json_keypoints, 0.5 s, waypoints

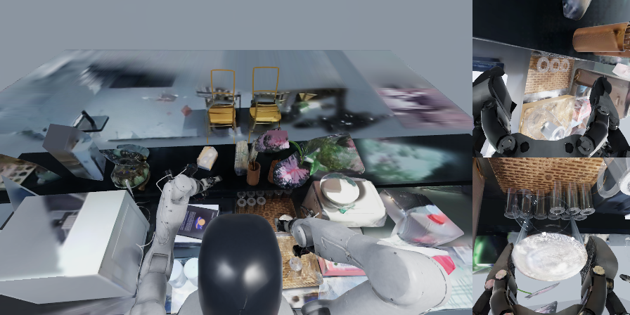R 398 -231 282, 56 13 -82, -21 98 2, 82. L 600 100 315, 55 -51 -66, 16 -71 69, 98. Camera -45 -8 1196, 68 -1 -73, -3 -100 -1
{"right": {"points": [330.6, -247.3, 379.8, 408.7, -281.2, 281.0, 387.3, -181.5, 282.5]}, "left": {"points": [534.0, 161.9, 394.1, 609.3, 58.5, 355.4, 590.5, 142.1, 274.6]}}

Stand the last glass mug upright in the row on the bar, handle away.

{"right": {"points": [376.5, -171.5, 366.2, 480.0, -147.7, 302.7, 444.1, -100.5, 290.7]}, "left": {"points": [523.9, 161.7, 357.6, 580.1, 39.8, 359.0, 536.8, 78.1, 253.4]}}
